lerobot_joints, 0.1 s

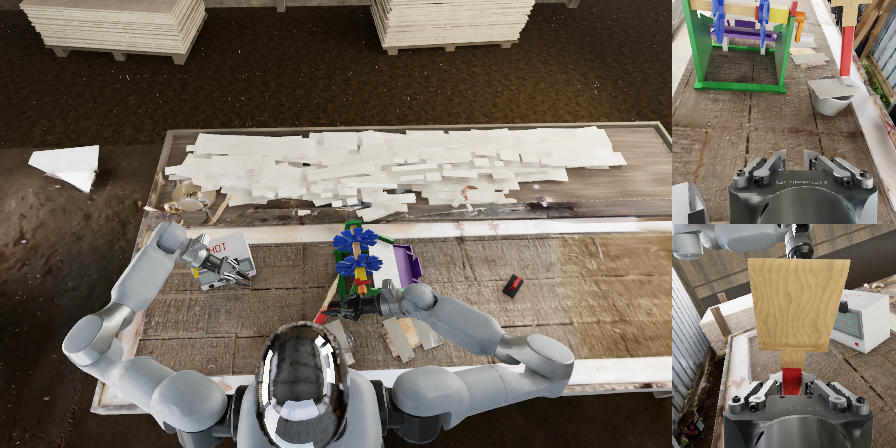R joints -17 18 -50 117 66 -9 -34, 324 -35 252, 9 92 -37, 93 -20 -29, 22. L joints 8 -28 39 -76 -35 9 83, 447 223 208, -16 -70 -69, -98 6 18, 22. Camera -109 -34 1412, 54 -3 -84, -4 -100 2
{"right_j1.pos": -17.3, "right_j2.pos": 17.8, "right_j3.pos": -50.1, "right_j4.pos": 117.4, "right_j5.pos": 65.8, "right_j6.pos": -8.7, "right_j7.pos": -34.3, "right_grip.pos": 22, "left_j1.pos": 7.6, "left_j2.pos": -27.6, "left_j3.pos": 38.9, "left_j4.pos": -76.2, "left_j5.pos": -34.8, "left_j6.pos": 9.4, "left_j7.pos": 83.3, "left_grip.pos": 22}

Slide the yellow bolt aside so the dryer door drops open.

{"right_j1.pos": -17.3, "right_j2.pos": 17.8, "right_j3.pos": -50.1, "right_j4.pos": 117.4, "right_j5.pos": 65.8, "right_j6.pos": -8.7, "right_j7.pos": -34.3, "right_grip.pos": 0, "left_j1.pos": 5.4, "left_j2.pos": -28.1, "left_j3.pos": 39.5, "left_j4.pos": -74.5, "left_j5.pos": -31.6, "left_j6.pos": 9.7, "left_j7.pos": 84.6, "left_grip.pos": 16}
